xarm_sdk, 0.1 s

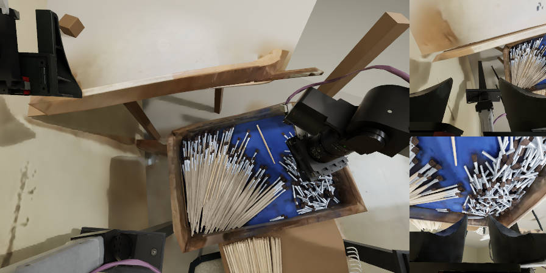R 207 -62 87, -1 0 -100, 44 -90 -1, 38. L 274 444 319, 48 -1 -88, -1 -100 0, 87. Camera 111 176 577, 34 5 -94, 6 -100 -3
right.set_servo_cartesian([206.9, -61.7, 87.2, -179.7, 0.2, 26.1])
right.set_gripper_position(366)
left.set_servo_cartesian([274.4, 443.7, 319.4, 179.7, -28.5, -0.6])
left.set_gripper_position(850)

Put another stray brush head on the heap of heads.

right.set_servo_cartesian([229.5, -72.1, 79.4, -180.2, 0.4, 28.1])
right.set_gripper_position(299)
left.set_servo_cartesian([274.4, 443.6, 319.7, 179.8, -28.5, -0.7])
